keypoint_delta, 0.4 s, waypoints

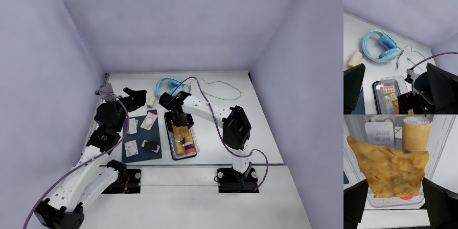R 47 747 349, 5 99 13, 97 -8 23, 86. L -164 525 417, 17 1 99, 77 -62 -13, 96. Camera 846, 0 86 51, 100 0 0

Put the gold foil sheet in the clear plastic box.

R497526497526502508501494500 L500500500500499500500499500
